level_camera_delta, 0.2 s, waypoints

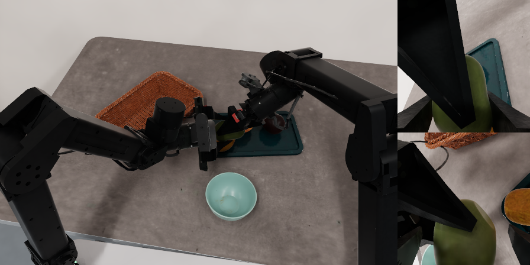R 75 591 485, -71 69 -12, 48 61 63, 87. L 68 592 485, 84 35 42, 8 69 -72, 49. Camera 722, 0 78 63, 100 0 0

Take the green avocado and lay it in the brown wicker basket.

R503498500500500500501 L500500500500500500457
